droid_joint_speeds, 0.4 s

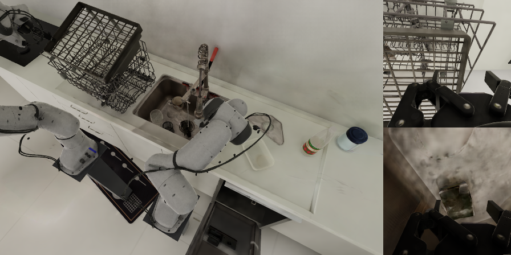R joints -23 64 23 -104 -78 156 92, 576 -263 54, 13 -9 -99, 52 86 -1, 89. L joints 3 -37 42 -136 6 130 41, 352 653 638, 49 2 -87, 0 100 2, 89. Camera -160 -481 1370, 45 24 -86, 47 -88 0

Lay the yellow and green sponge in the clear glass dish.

[0.10, 0.09, -0.09, 0.10, -0.04, -0.02, -0.07, 0.00, 0.00, 0.00, 0.00, 0.00, 0.00, 0.00, 0.00, 0.00]
